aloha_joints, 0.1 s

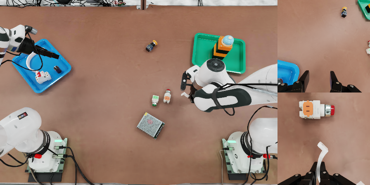R joints -12 -6 59 -162 17 160 -47, 257 -266 64, 2 2 -100, 98 -19 1, 9. L joints 40 -20 -28 -149 -55 117 76, 423 472 230, 12 -60 -79, -54 -71 46, 45. Camera -92 23 1037, 36 1 -93, 1 -100 -1
[0.694, -0.342, -0.497, -2.598, -0.953, 2.035, 1.322, 0.51, -0.202, -0.107, 1.025, -2.826, 0.294, 2.784, -0.812, 0.10]

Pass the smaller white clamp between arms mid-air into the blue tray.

[0.629, -0.308, -0.543, -2.596, -1.129, 1.961, 0.975, 0.50, -0.074, -0.173, 0.873, -2.667, 0.645, 2.633, -1.045, 0.00]
